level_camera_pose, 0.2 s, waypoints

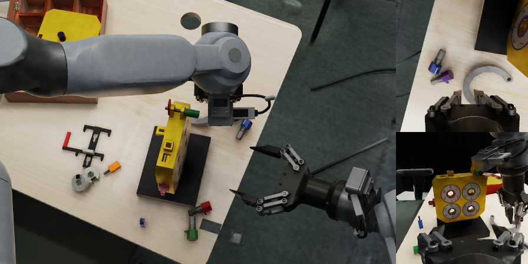R 81 898 304, -84 36 41, 44 0 90, 90. L 41 984 484, 2 97 25, -100 1 1, 25. Camera 1015, 0 92 39, 100 0 0
R520725326416536541544500590090 L510746371502597525400501501025

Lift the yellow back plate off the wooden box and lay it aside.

L506744372500597524400501496026
